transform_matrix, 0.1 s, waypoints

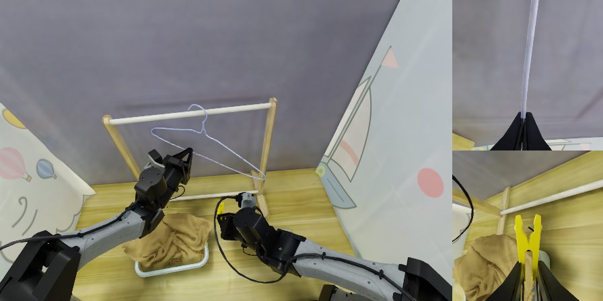R 252 -36 161, 65 55 -52, 12 -76 -64, 14. L 438 55 261, 89 -45 0, -2 -4 100, 3. Camera -46 -44 839, 64 -3 -77, -8 -100 -3
right matrix: 0.750 0.118 0.651 0.252 -0.358 -0.756 0.549 -0.036 0.556 -0.644 -0.525 0.161; gripper: 0.014
left matrix: 0.448 -0.024 0.894 0.438 0.892 -0.043 -0.449 0.055 0.049 0.999 0.002 0.261; gripper: 0.003

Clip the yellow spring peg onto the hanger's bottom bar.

right matrix: 0.573 -0.013 0.819 0.270 -0.685 -0.555 0.471 -0.011 0.449 -0.831 -0.327 0.201; gripper: 0.000
left matrix: 0.451 -0.025 0.892 0.437 0.891 -0.046 -0.452 0.054 0.052 0.999 0.001 0.260; gripper: 0.000
